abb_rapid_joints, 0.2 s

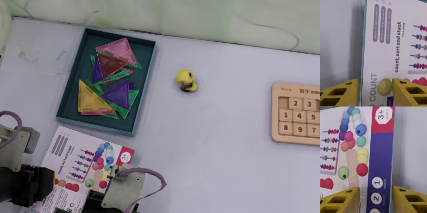R joints 78 98 56 -27 27 85, 146 105 53, 52 21 -83, -12 -94 -32, 34. L joints 31 59 27 -49 29 31, 177 243 52, 37 -34 -86, -11 -94 33, 35. Camera 56 -2 817, 35 4 -94, 11 -99 0
T_ROB_R: MoveAbsJ [78.3,98.3,55.9,-27.0,27.3,85.4], vmax, fine, tool0;
T_ROB_R: g_MoveTo 33.9;
T_ROB_L: MoveAbsJ [30.9,59.1,27.4,-49.0,28.9,31.1], vmax, fine, tool0;
T_ROB_L: g_MoveTo 34.6;

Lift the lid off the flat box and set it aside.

T_ROB_R: MoveAbsJ [79.1,100.2,53.3,-18.1,28.4,87.6], vmax, fine, tool0;
T_ROB_R: g_MoveTo 34.3;
T_ROB_L: MoveAbsJ [32.2,60.9,23.1,-48.0,32.3,34.3], vmax, fine, tool0;
T_ROB_L: g_MoveTo 34.3;
